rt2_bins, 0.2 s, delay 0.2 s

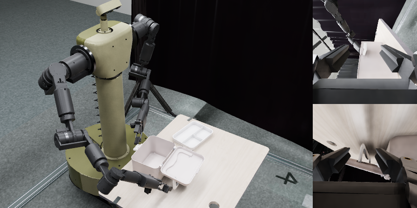R 610 -341 82, 25 69 -68, -97 20 -15, 57. L 306 -159 103, 43 -90 1, -1 -1 -100, 69. Camera 1208 -1302 1319, -46 69 -56, 83 56 0

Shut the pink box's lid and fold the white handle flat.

0 129 128 130 128 128 128 61 129 129 129 128 128 128 29
